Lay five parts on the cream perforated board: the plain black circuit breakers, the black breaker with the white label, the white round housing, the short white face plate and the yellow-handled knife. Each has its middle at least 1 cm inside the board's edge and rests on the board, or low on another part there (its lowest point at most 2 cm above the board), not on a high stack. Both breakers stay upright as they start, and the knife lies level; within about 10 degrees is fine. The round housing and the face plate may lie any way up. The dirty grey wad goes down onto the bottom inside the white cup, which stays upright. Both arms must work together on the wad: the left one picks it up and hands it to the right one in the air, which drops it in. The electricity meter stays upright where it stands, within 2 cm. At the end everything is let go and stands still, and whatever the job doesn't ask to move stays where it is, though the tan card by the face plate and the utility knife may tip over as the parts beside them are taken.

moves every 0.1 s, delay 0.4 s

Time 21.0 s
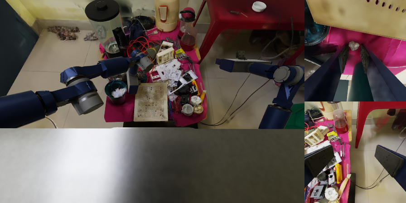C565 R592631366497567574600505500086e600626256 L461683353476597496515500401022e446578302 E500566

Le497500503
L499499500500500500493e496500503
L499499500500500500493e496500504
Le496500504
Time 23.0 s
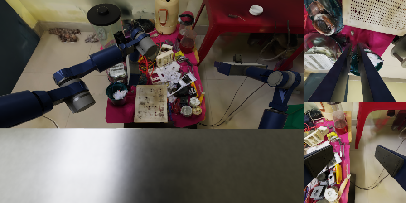C565 R589638368496566575600505501086e597629253 L463660353476597495515499401009e434584304 E500566

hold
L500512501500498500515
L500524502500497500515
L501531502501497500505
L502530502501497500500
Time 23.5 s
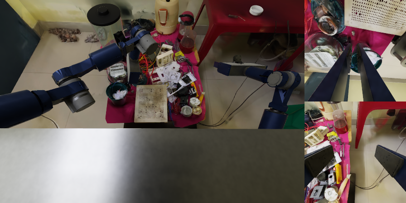C565 R589638368496566575600505501086e597629253 L463659354475597496515499401009e434583304 E500566

L501526502500497500500
L502513502
L501509502
Re500505504 L499515501500499500500e501508499
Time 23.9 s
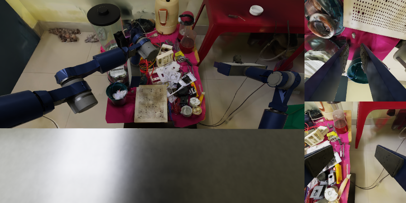C565 R589638368496566575600505501086e597629253 L462669354475597495519500402024e438582304 E500566

L498514500
Re501506506 L498512500
R500496500 L499509500
R500496500 L499508500
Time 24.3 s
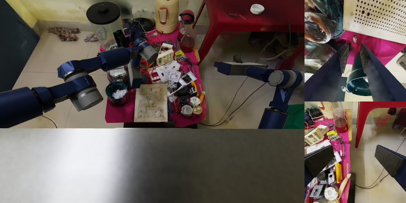C566 R593640367496567574600505501086e601632254 L467677355476597495521500402024e448578303 E500566

R500498500e500504505 L500507500
R500497499 L499505500
R500496500 L499505500500499501500
R500497500 L499506500
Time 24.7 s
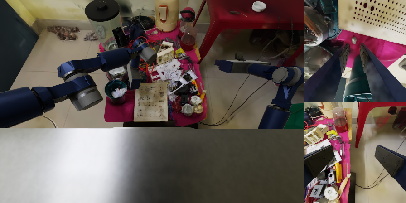C565 R591633366496567574600505500086e599627256 L464674354475597494521500402024e447574303 E500566

Re500497497 L500506500
Re500493495 L500503500
R500498500e499491494 L499502500e502492498
R500497500e499490493 Le498497498
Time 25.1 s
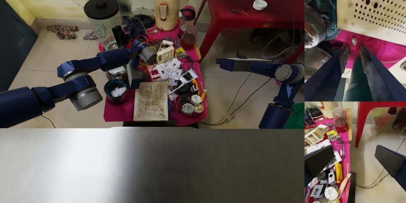C566 R591635364496567574600505501086e599632255 L463679352475597494522500402024e446579301 E500566

R500497500e499490492
Re499490492
Re499490491 L499502499e503492496
Re499490490 L503498501e497498498
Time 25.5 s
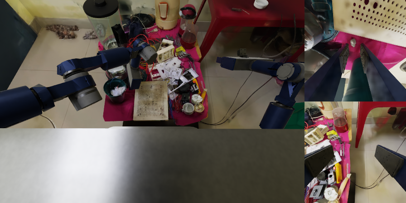C566 R593629370496567574600505500086e602626262 L467673358475597494522500402024e449573307 E500566

Re499490490
Re499490490
Re499490490 Le503492496
Re499490490 L502499501e497498498
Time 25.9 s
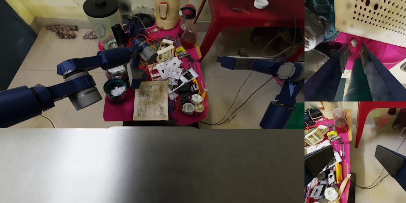C566 R593628370496567574600505500086e602626263 L467673358475597495522500402024e449572307 E500566

Re498490490
Re498490490
Re499490489 Le503492496
Re499490489 L503498501e497498497
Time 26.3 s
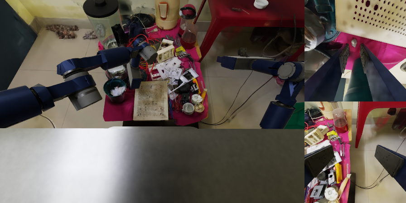C566 R594628370496567574600505500086e602626263 L467673358475597495522500402024e449572307 E500566

Re498490490
Re498490490
Re499490489 Le503492496
Re499490489 L503498500e497498497
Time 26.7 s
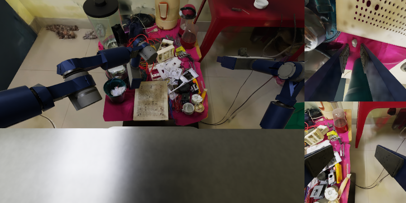C566 R594628370496567574600505500086e602626263 L467673359475597495522500402024e449572307 E500566

Re499490489 L499501498
Re499490490
Re499491490 Le503492497
Re499491490 L503498501e497499498
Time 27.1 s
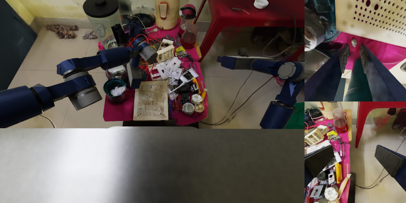C566 R594628370496567574600505500086e602626263 L467673358475597495522500402024e449572307 E500566

Re499491490
Re498491490
Re498491490 Le503492496
Re499491490 L503499501e497499498
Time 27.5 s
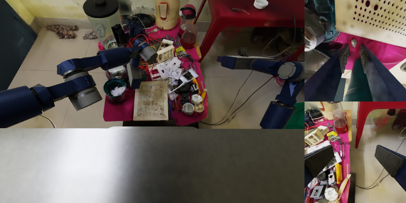C566 R594627370496567574600505500086e602626263 L467673358475597495522500402024e449573307 E500566

Re499491490
Re499491490
Re499490489 Le503491496
Re499490489 L502498501e497498498
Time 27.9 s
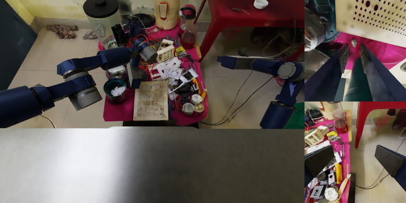C566 R594627370496567574600505500086e602626263 L467673358475597495522500402024e449572307 E500566

Re498490489
Re498490490
Re499490490 Le503491496
Re499491489 L503498501e497498498
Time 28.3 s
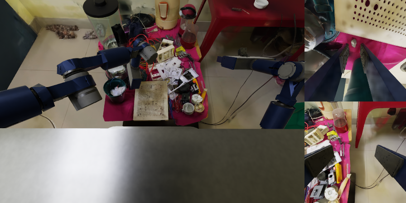C566 R594628370496567574600505500086e602626263 L467673358475597495522500402024e449572307 E500566

Re499490490
Re499491490
Re499491489 L499502499e504492496
Re499490489 L503498501e497498498
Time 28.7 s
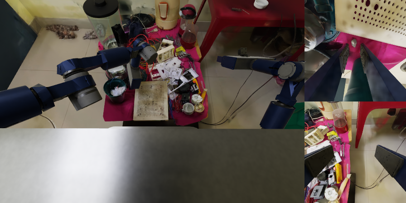C566 R594628370496567574600505500086e602626263 L467673358475597495522500402024e449572307 E500566

Re498490490
Re498491489
Re499490489 L498501500e503491496
Re499490489 Le496499498
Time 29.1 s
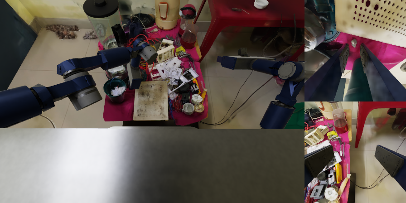C566 R594628370496567574600505500086e602626263 L467673358475597495522500402024e449572307 E500566

Re499490490
Re499490490
Re499491489 Le503492496
Re499491489 L503498501e497498497
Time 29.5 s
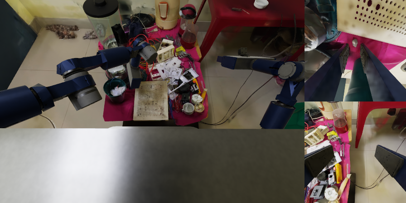C566 R594627370496567574600505500086e602626263 L466672359475597495522500402024e449572307 E500566

Re498491490 L499501499
Re498491490
Re499490489 Le503492496
Re499490489 L503498501e497498497
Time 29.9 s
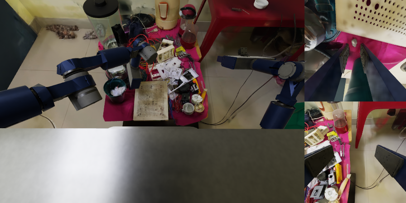C566 R594627370496567574600505500086e602626263 L467673358475597495522500402024e449572307 E500566

Re499490490
Re498490490
Re499490490 Le503492496
Re499490489 L503498500e497498497
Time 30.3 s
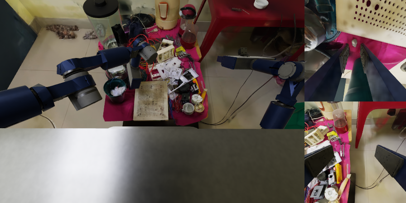C566 R594627370496567574600505500086e602626263 L467673359475597495522500402024e449572307 E500566

Re498491490
Re499491491
Re499492491 Le504492496
Re499492491 L503499501e497499498
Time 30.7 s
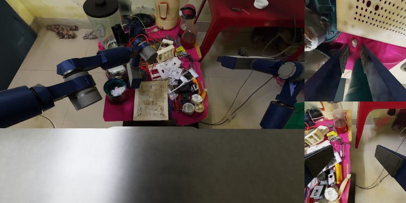C566 R594627370497567574600505500086e602626263 L467673358475597495522500402024e449572307 E500566

Re499492491
Re499492490
Re499492490 Le503493496
Re499491490 L503498501e497498498
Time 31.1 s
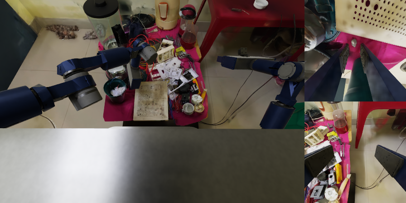C566 R594627370497567574600505500086e602626263 L467673358475597495522500402024e449573307 E500566

Re499491490
Re498491491
Re499491490 Le503492496
Re499491490 Le496499498
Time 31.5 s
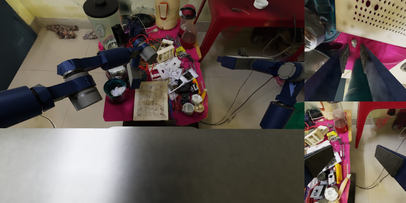C566 R594628370497567574600505500086e602626263 L467673358475597495522500402024e449573307 E500566

Re499491490
Re499491490
Re499491490 Le503492496
Re499491490 Le496500498
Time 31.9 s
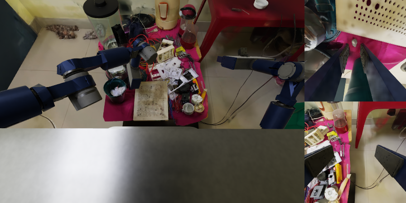C566 R594628370497567574600505500086e602626263 L467673358475597495522500402024e449573307 E500566

Re498491490
Re498491490
Re499491490 Le503492496
Re499491490 L503498501e497499498
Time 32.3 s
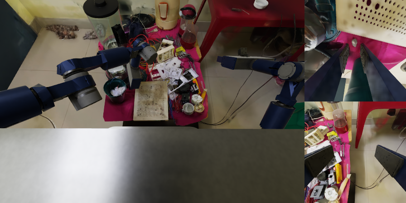C566 R594628370497567574600505500086e602626263 L467673358475597495522500402024e449572307 E500566

Re499491490
Re499491490
L498504500e486518501
L502503501501500499500e477529501
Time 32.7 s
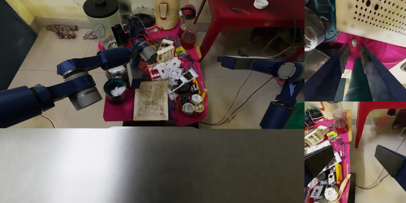C566 R594628370497567574600505500086e602626263 L467673358475597495522500402024e449573307 E500566

L500500500
L500500500
L498502500
L499503499
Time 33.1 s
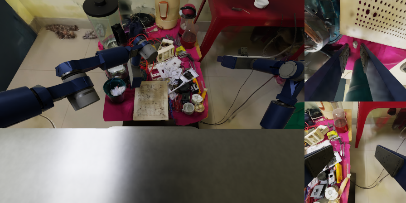C566 R593627370496567574600505500086e602626264 L467672359476597495522500402024e446575308 E500566

hold
hold
hold
L497505499
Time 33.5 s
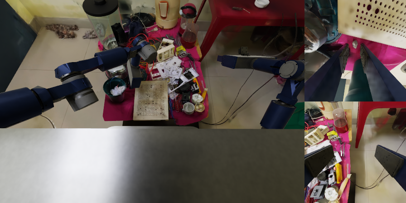C566 R592625364496567574600505501086e601624258 L466670352476597495522501402024e443576301 E500566

L496509499
L497508499e494513497
L498506499e494514497
Re500499496 L497508499
Re500496495 L498506499501500500500
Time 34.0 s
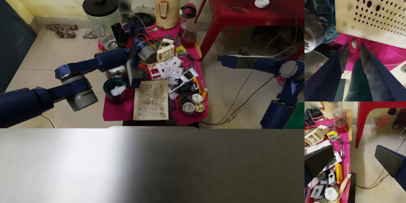C566 R592625364496567574600505501086e601625258 L465671351476597495523500403024e443577301 E500566

Re499496496 L499504499
R500497499 L498503499
L498504499
L499503499e499507497
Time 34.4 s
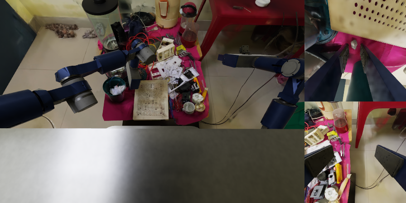C566 R592623364496567574600505500086e601624259 L464672351476597495522501403024e441579301 E500566

L498502500e499506497
hold
hold
hold
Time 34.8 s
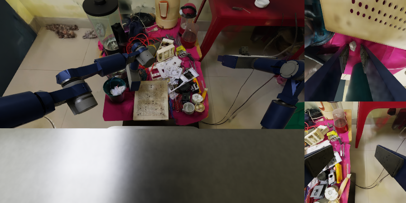C566 R592625363496567574600505500086e601624258 L464676351476597496523501403024e441581300 E500566

hold
L500499500500500499491
L501498500500500499491
L500499500500500500489
L501499500500500500491
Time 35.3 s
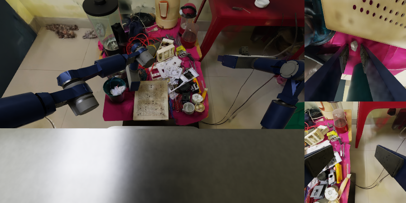C566 R592624364496567574600505500086e601624258 L463676351476597496522502403024e441582299 E500566

hold
hold
hold
hold
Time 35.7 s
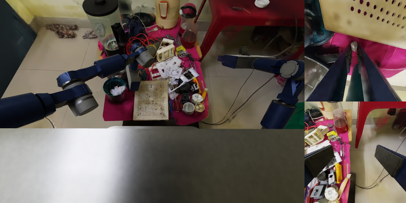C566 R592624364496567574600505500086e601624258 L464676350476597496522501402008e440583299 E500566

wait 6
L499500500500500500495
L500500500500500500495
hold
hold
hold
